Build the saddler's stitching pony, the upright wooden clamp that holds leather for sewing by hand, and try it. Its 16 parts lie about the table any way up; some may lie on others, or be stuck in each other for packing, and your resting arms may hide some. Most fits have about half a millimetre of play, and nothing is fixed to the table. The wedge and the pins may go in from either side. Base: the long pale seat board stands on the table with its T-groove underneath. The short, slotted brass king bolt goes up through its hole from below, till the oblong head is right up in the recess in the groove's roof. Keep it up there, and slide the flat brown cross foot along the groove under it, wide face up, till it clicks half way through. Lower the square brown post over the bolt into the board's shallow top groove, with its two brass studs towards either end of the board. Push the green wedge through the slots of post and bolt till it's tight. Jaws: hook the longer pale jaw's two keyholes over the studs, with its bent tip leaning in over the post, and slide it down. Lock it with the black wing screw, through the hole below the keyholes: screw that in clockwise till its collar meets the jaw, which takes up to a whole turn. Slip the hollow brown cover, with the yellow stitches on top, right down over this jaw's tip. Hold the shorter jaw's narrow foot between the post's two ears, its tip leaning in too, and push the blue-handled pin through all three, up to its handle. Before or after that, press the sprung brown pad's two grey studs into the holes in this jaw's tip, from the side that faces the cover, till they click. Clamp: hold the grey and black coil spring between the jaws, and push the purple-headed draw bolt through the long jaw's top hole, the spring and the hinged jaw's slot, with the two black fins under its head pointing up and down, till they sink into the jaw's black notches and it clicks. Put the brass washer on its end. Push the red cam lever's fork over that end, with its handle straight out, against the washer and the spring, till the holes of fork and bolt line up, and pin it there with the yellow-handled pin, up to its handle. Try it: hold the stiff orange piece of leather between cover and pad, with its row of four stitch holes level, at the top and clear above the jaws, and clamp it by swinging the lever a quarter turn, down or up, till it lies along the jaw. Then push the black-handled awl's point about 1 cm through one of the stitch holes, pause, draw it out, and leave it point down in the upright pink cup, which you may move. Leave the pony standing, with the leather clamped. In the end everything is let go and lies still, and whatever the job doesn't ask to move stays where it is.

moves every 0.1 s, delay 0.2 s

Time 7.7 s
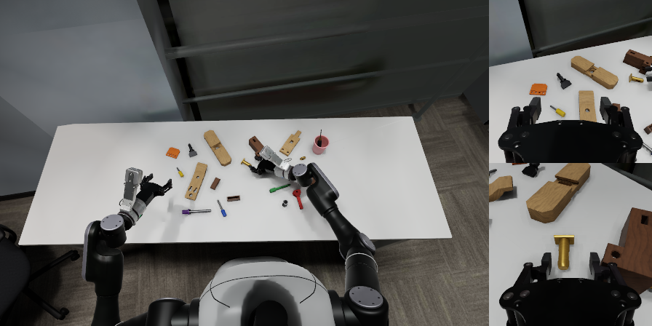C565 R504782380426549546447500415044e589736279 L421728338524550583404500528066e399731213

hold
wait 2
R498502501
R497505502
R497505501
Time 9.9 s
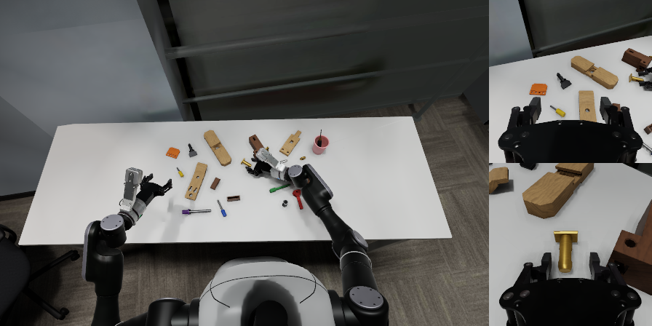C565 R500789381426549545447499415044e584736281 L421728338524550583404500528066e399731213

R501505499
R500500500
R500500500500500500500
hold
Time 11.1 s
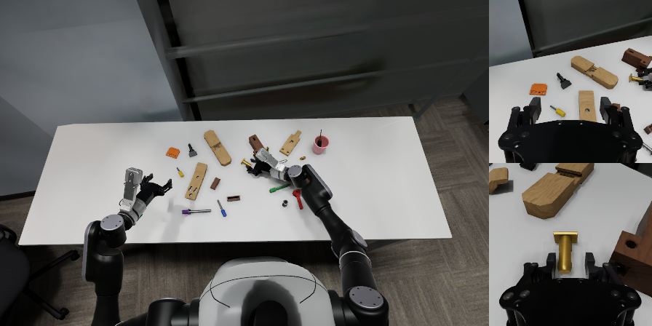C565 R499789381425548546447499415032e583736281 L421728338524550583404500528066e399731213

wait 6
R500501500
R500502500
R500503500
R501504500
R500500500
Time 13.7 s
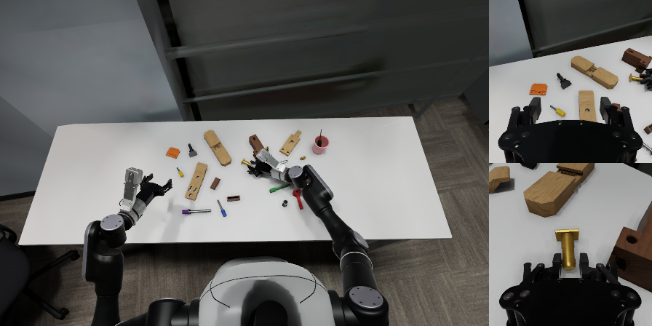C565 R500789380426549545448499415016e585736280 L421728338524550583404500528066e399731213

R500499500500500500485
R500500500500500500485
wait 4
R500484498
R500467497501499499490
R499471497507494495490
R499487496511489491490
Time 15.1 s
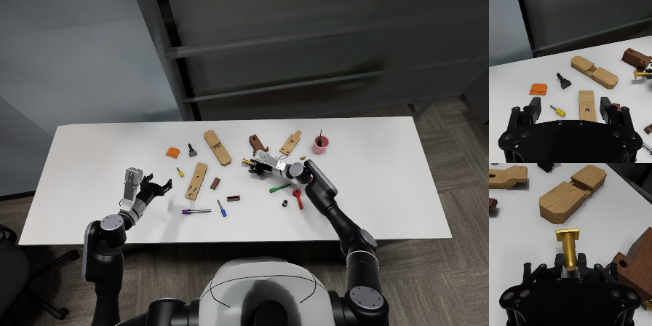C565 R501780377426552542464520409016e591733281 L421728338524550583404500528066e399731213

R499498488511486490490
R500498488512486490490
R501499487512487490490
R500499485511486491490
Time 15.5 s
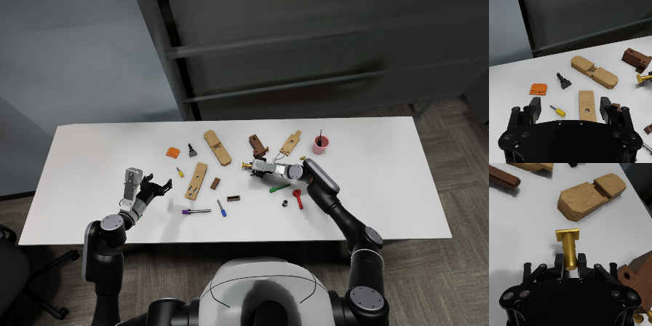C565 R501780373426556537485540410016e595729283 L421728338524550583404500528066e399731213

R500498484511486491490
R501498485512486490490
R500498483512485491490
R501498483511485492490
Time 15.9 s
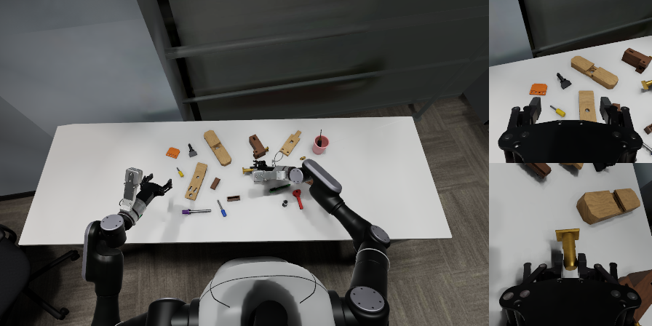C565 R502779367427560532511557419016e600726283 L421728338524550583404500528066e399731213

R502499483511486492490
R501498482511486491490
R500498481511485492490
R500497481511484493490
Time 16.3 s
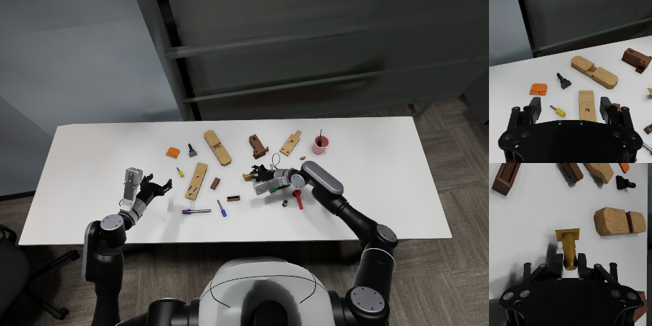C565 R503779360428564528534567434016e604723283 L421728338524550583404500528066e399731213

R502498482511485493490
R501497482512485493490
R501498481512485493490
R501498480511484493490
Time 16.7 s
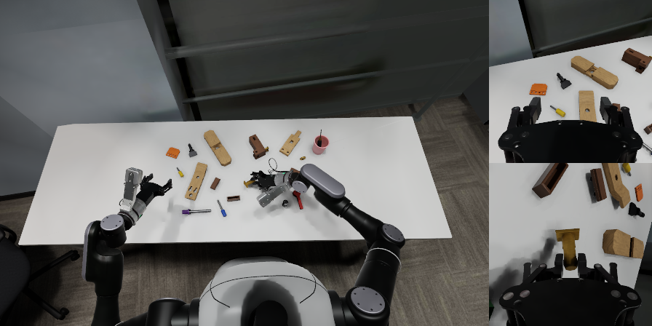C565 R504778354429566523551572453016e607720282 L421728338524550583404500528066e399731213

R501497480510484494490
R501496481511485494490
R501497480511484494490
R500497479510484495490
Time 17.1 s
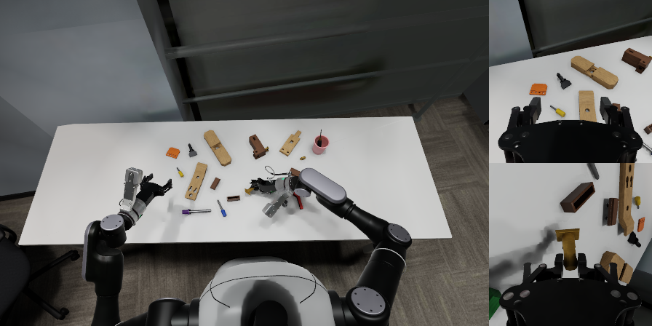C565 R505777345431570518567572481016e611717282 L421728338524550583404500528066e399731213

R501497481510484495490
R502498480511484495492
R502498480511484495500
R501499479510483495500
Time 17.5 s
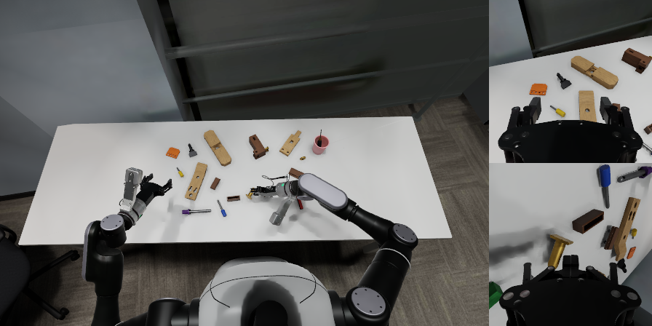C565 R506776338432572514573567509000e613715281 L421728338524550583404500528066e399731213

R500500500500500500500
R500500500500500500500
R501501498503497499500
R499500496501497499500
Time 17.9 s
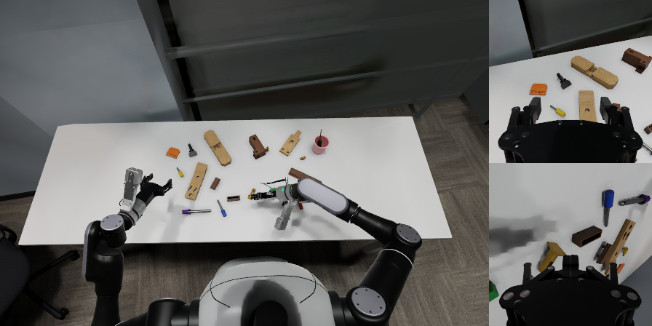C565 R506776336433573512574565517000e614714281 L421728338524550583404500528066e399731213

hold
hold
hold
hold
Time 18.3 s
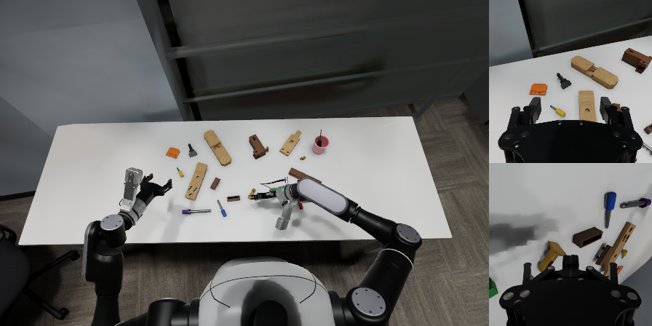C565 R506775335433573511574564520000e615713281 L421728338524550583404500528066e398731213

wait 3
R514494500500503501500 L514507500495501502470
R528488500499506502500 L527514500490502503470
R527488502499506501500 L529509500492503503479
R525487502499505501500 L528509501494503503495e490490517
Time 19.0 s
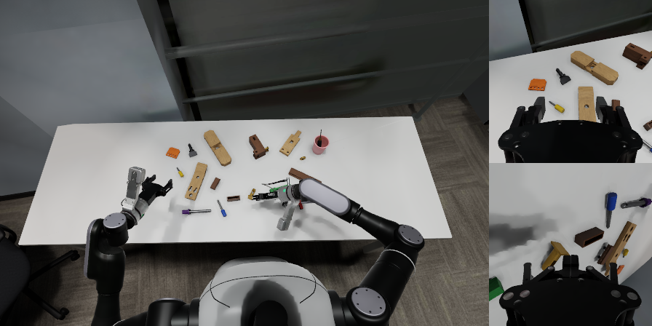C565 R513773335433573513574565515000e619711277 L426732338524558578404501528039e397730217

R528484501499505501500 L531514501494502503500e486484516
R533482502500505501500 L534518500493503503500
R520488501500503501500 L522511499495503502500
R520488501500503501500 L522511500496502502500e495493514
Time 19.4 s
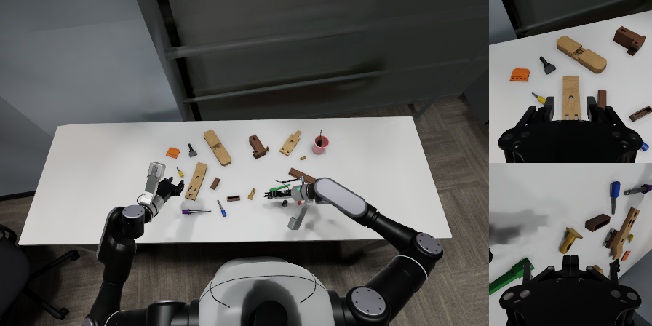C565 R523768335433573517574566509000e626706271 L438738339524565572405500531037e394728225

R526485500500503501500 L525516501495501503500e498495519
R533481502500504501500 L533521499494502503500
R520488501 L521511500497502501500
R520488501500503501500 L524511500497502500500e500498516
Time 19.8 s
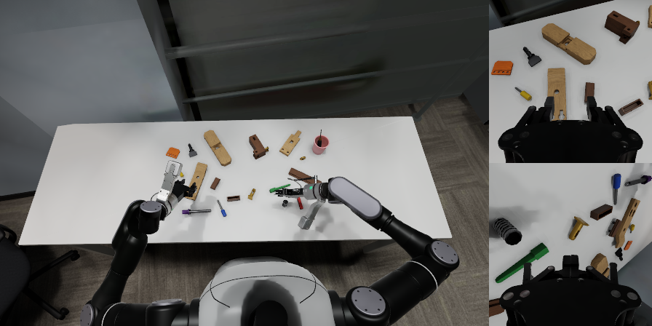C565 R534763336433572519574567506000e631701265 L447744339522571567405499532037e394727233

R525484500499503501500 L525516501495501502500e502498522
R533481502500504501500 L532521499494502502500
R520487502 L522512501497502501500
R520488502500503500500 L524512500497502501500e504498518
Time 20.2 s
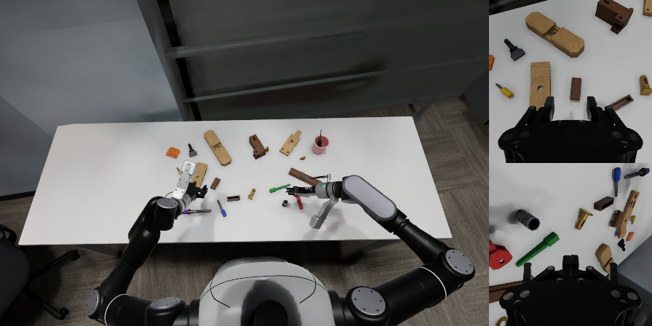C565 R542758336433571521573568502000e634697260 L455750339521575563406499533037e395728240

R525484500499503501500 L526517501495501502500e505496524
R534481503500504500500 L531521499494502502500
R521487503500503500500 L521512501497501501500
R521487503500503501500 L523512500497501501500e506497519
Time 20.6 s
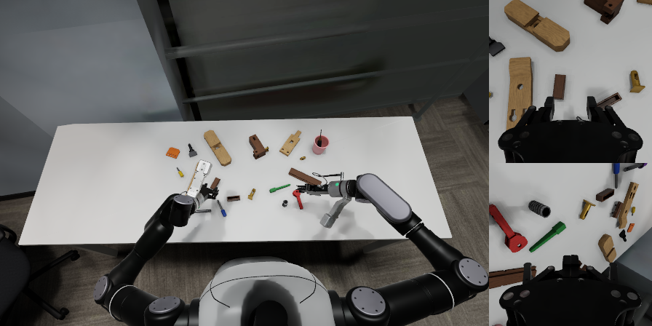C565 R552752336434571523573568498000e637692254 L465756339520579558406499535037e399729248

R527485501500504501500 L527516501495501501500e508495525
R535482503500506500500 L533519500494503502500
R521488501500503500500 L522511500497502501500
R522489502500504501500 L523512499496502501500e509494520
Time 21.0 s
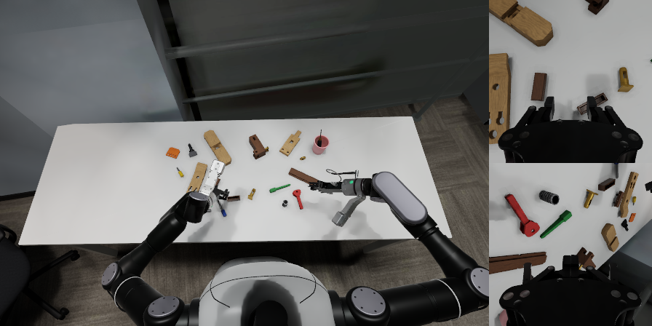C565 R562747337434571525572569494000e639687249 L475762340520583552407499536037e403729256

R527487502499506502500 L526516500495501502500e513492527
R534486503499507501500 L532519501494502503500
R521491502500504500500 L522512500496501502500
R508496501 L523511500495502502500e513490523
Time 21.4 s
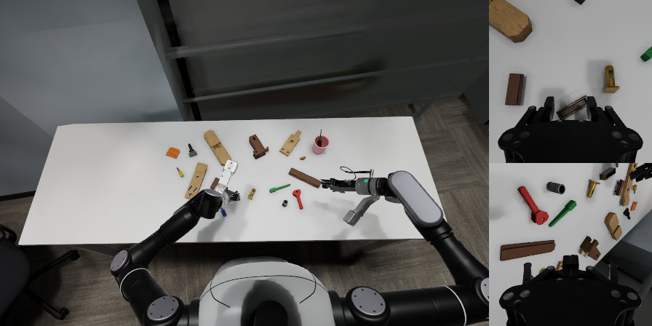C565 R573742338435570529570570487000e640683244 L486769340519587546407500538037e409728266

L524512501493502503500e515485528
L524511502494502503500
L520509502496501502500
L514507500497501501500e508487516
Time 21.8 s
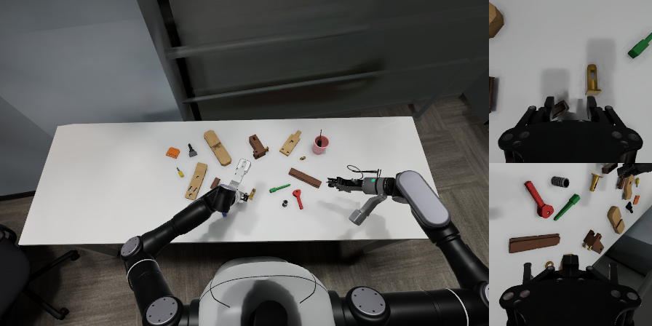C565 R574742338436571530570570487000e640682243 L494774340517591538408500540037e415725275

L510507500497501501500e503482516
L505507503498501502500
L506507502
L507507500498501501500e504487511
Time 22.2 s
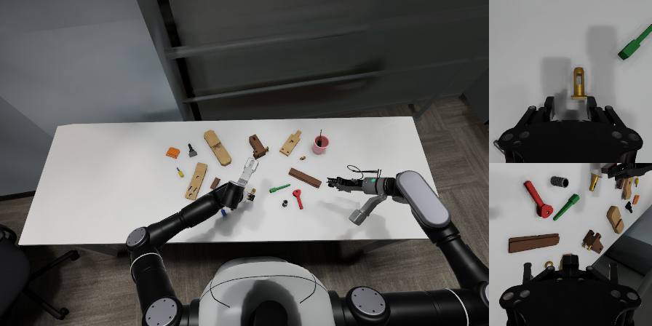C565 R574742338436570530570570487000e640682243 L498776341516593534408501540037e418721280

L506507500e502482513
L504504503499500502500
L505505501
L505504500499501500500
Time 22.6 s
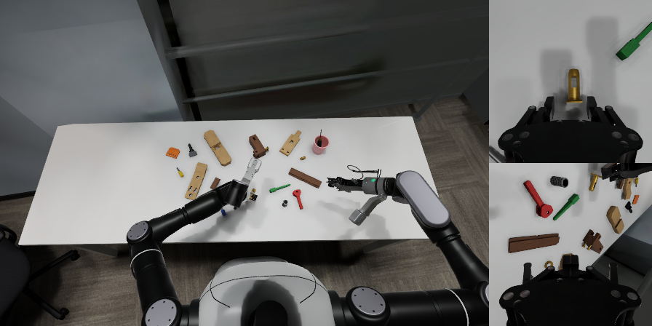C565 R574741338436570530570570487000e640682243 L500779341515594532409501541037e419718283

L503503500e500489506
Le499488506
L498500501
hold
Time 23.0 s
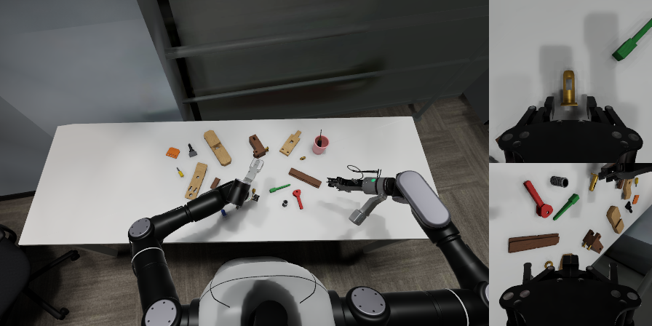C565 R574741338436570530570570487000e640682243 L501780341515594531409501541037e420716285

hold
hold
hold
L501502500
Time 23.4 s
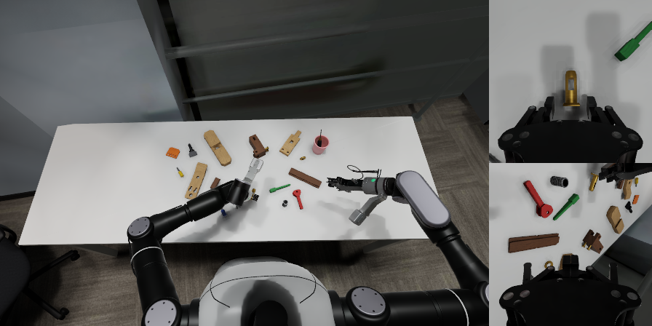C565 R574741338436570530570570487000e640682243 L501780341515594531409501541037e420715285

L501506500499500501500
L500508501
L501509500e502493505
L500509500e501491505
L499505501
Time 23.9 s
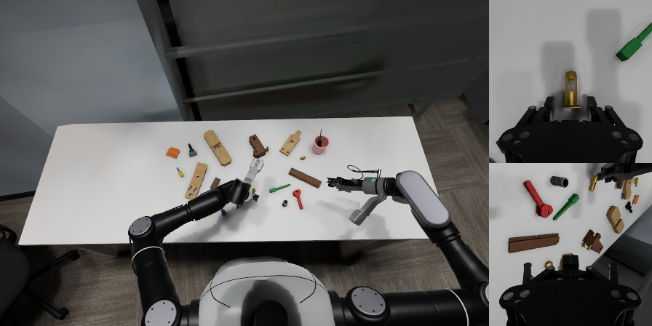C565 R574741338436570530570570487000e640682243 L502783341515594530409501541037e421714286

L500505502
L501507502
L501509501
L501508500e503496504
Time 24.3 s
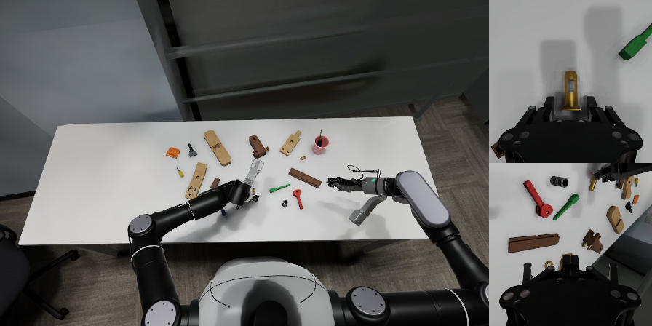C565 R574741338436570530570570487000e640682243 L501785342514594530409501541037e421713287

L501508500e504495504
L500507502
L500508503
L501505501
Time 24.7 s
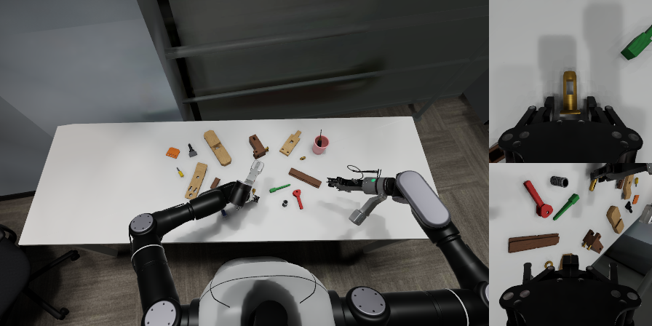C565 R574741338436570530570570487000e640682243 L502788342514594530409501541037e422712287

L501503500
L501503500
L500503500
L500503499
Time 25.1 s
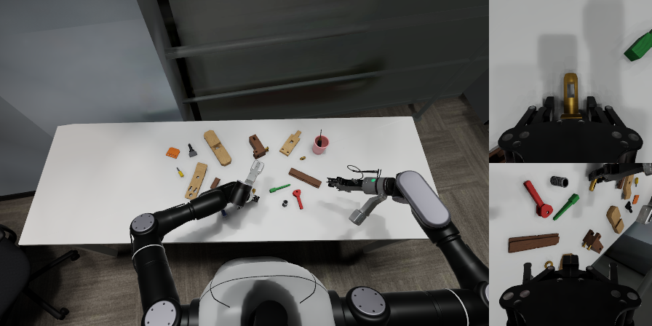C565 R574741338436570530570570487000e640682243 L502789342514594530409501541037e422713287

L500503500
L500504500
L500503500
L500504499e503497503
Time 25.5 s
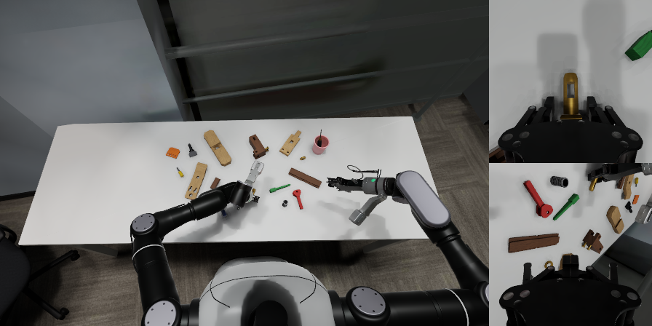C565 R574741338436570530570570487000e640682243 L502789342515594531409501541037e422712287

L500500500
L500500500
hold
hold
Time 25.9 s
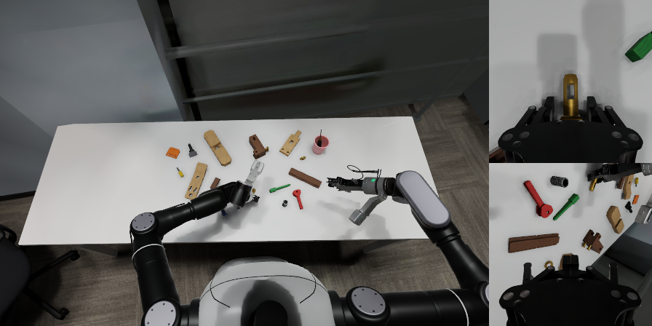C565 R574741338436570530570570487000e640682243 L502789342515594530409501541037e422712288

hold
L500499499
L499497498
L500497499500500500463
L499499500500500500463
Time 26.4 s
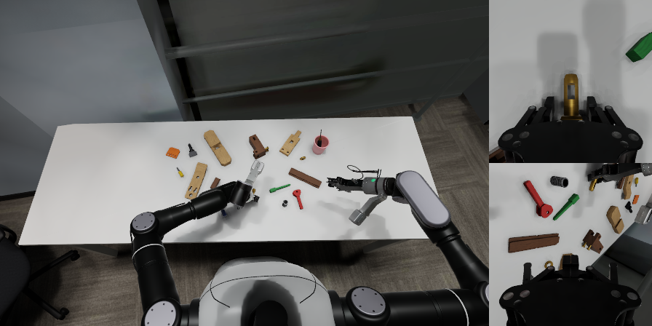C565 R574741338436570530570570487000e640682243 L502789342514594530409501541031e422711288

L500499500500500500475
L500499500501500500480
L500499500501500500480
L500500500500500500480
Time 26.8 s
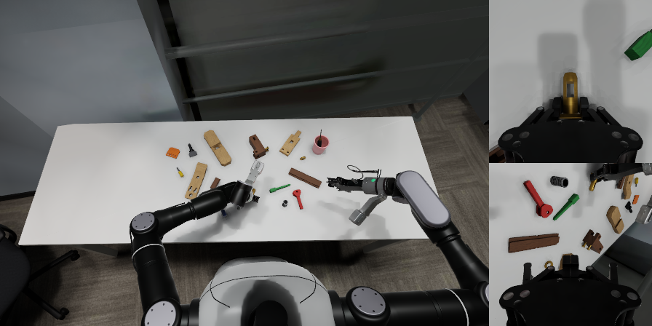C565 R574741338436570530570570487000e640682243 L502789342514594531409500541021e422711288

hold
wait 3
L500485499
L499470499
L500471502
